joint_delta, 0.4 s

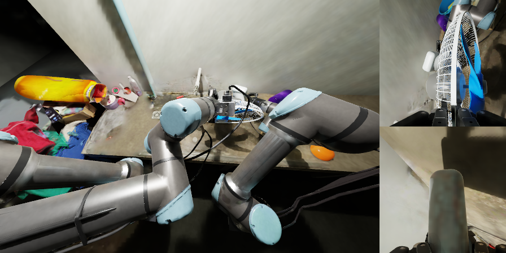R joints 54 -47 105 -183 -25 273, 742 -349 108, 73 59 -34, -67 52 -53, 46. L joints 20 -107 120 -147 -59 -141, 418 -93 384, 68 -38 -62, -69 -6 -72, 12. Camera 91 -16 746, 50 8 -86, 8 -100 -5

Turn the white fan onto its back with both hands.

R501505498497496502460 L499501501501501500488
